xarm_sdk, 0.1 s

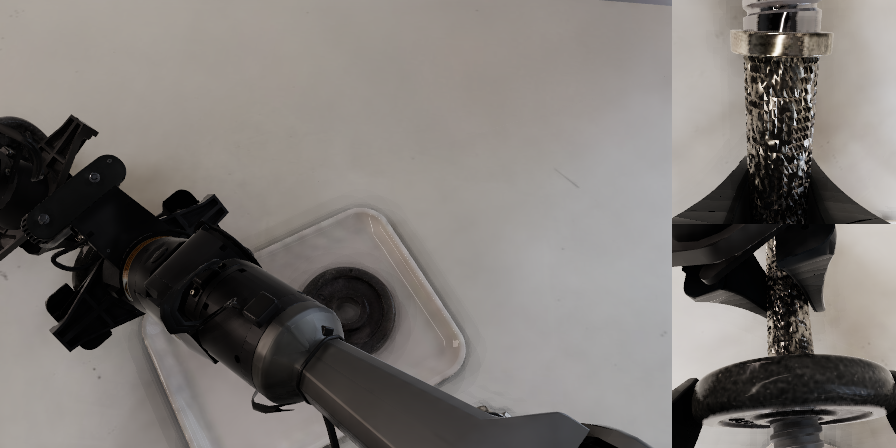R 347 200 76, 39 53 -76, 81 -59 0, 94. L 393 256 52, 21 -34 -92, 79 -49 36, 23. Camera 92 -18 647, 48 5 -88, 11 -99 0
right.set_servo_cartesian([347.1, 199.8, 75.6, -180.0, -40.8, 53.7])
right.set_gripper_position(802)
left.set_servo_cartesian([392.5, 256.2, 51.6, 158.3, 9.2, 54.5])
left.set_gripper_position(193)

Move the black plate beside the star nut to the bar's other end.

right.set_servo_cartesian([335.9, 184.6, 87.3, -180.0, -41.1, 53.6])
right.set_gripper_position(596)
left.set_servo_cartesian([392.4, 256.0, 51.3, 158.3, 9.2, 54.5])
left.set_gripper_position(0)
